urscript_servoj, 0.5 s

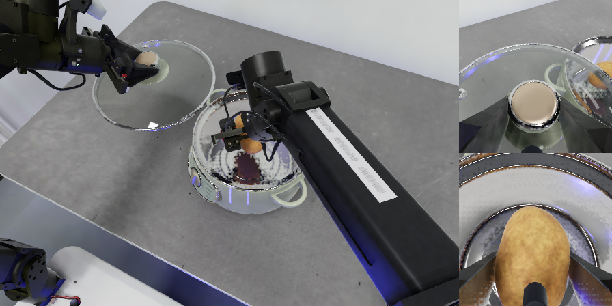R joints 43 127 116 -48 2 -1, 414 67 124, 37 32 -87, 66 -75 1, 59. L joints 12 77 66 -28 33 25, 392 271 244, 71 -43 -55, -52 -86 1, 45. Camera 86 -41 606, 47 22 -85, 43 -90 0
servoj([0.7526, 2.2222, 2.0287, -0.8390, 0.0361, -0.0103]) # right
rq_move(84) # right
servoj([0.2043, 1.3364, 1.1533, -0.4947, 0.5833, 0.4306]) # left
rq_move(124) # left

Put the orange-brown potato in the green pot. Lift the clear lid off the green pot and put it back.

servoj([0.7451, 2.2409, 1.8415, -0.6096, 0.0289, -0.0165]) # right
rq_move(185) # right
rq_move(255) # left
